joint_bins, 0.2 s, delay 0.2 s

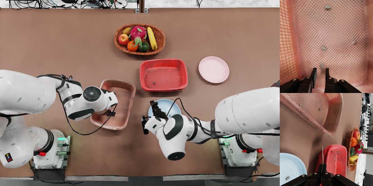R joints 72 8 14 -142 -86 127 53, 190 -46 136, 79 21 -58, 55 15 82, 4. L joints -62 0 0 -165 3 165 -47, 157 221 36, 1 0 -100, -35 -94 0, 22. Camera -89 23 1049, 35 0 -94, -1 -100 0

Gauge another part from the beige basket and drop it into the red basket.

128 128 128 128 128 128 128 0 128 129 128 129 127 127 107 60
